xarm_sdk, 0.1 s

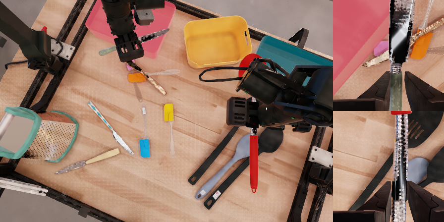R 44 -173 167, -4 1 -100, 30 -95 -2, 13. L 123 225 131, -8 1 -100, -74 -67 5, 13. Camera -102 6 700, 15 6 -99, 39 -92 0
right.set_servo_cartesian([43.9, -173.0, 167.3, -178.7, 1.8, 17.6])
right.set_gripper_position(138)
left.set_servo_cartesian([123.2, 225.3, 131.1, 177.0, 3.1, -48.4])
left.set_gripper_position(135)

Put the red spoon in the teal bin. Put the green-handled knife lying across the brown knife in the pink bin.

right.set_servo_cartesian([88.2, -212.5, 168.6, -180.3, 4.4, 37.6])
right.set_gripper_position(0)
left.set_servo_cartesian([151.4, 254.9, 142.1, 176.0, 2.5, -63.4])
left.set_gripper_position(0)
